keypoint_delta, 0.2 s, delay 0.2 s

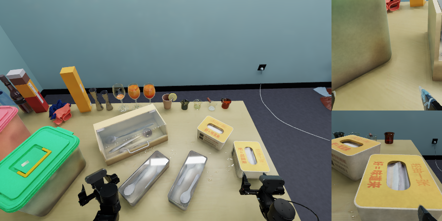R 367 732 326, -2 12 99, 99 10 1, 88. L -339 757 321, -67 26 70, 74 22 63, 88. Camera 859, -2 71 71, 100 2 0

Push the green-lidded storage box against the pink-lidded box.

R500500500 L486510530435503465480479434
